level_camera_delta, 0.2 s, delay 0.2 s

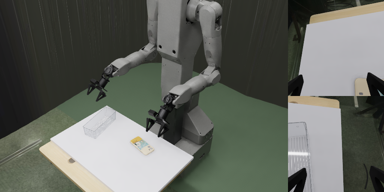R -355 1121 1632, -57 64 -52, -74 -13 65, 89. L 53 1106 1243, -48 61 -63, -70 17 69, 89. Base. Camera 1305, 0 56 83, 100 0 0

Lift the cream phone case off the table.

R500500500500500500500 L500500500500500500501 B510500500
